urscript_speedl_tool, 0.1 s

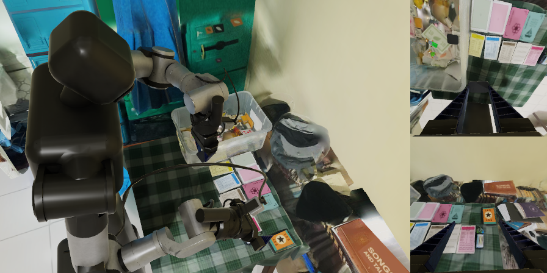R 185 1005 462, 75 56 34, 41 1 -91, 103. L -4 958 694, 0 100 0, 50 0 -86, 47. Camera 1123, 0 78 63, 100 0 0

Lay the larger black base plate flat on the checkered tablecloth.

speedl(in_tool([0.000, 0.000, 0.000, 0.00, 0.00, 0.00]), a=5) # right
rq_move(0) # right
speedl(in_tool([-0.074, 0.077, 0.067, 0.03, 0.01, -0.23]), a=5) # left
rq_move(156) # left
